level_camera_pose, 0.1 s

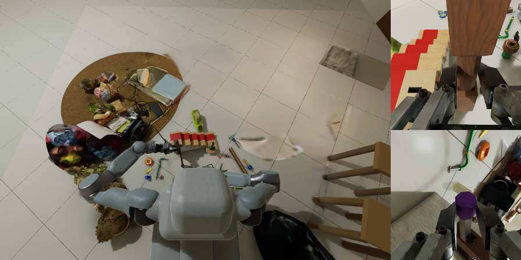R -77 1269 249, -70 61 36, -69 -70 -16, 22. L -114 1185 369, 85 50 16, 19 -1 -98, 22. Camera 1453, 2 91 41, 100 -2 0
R481817312430561536431430484022 L472796342585550516519499402022

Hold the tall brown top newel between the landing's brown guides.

R478816312430561537431429486000 L472796342585550516519499402000
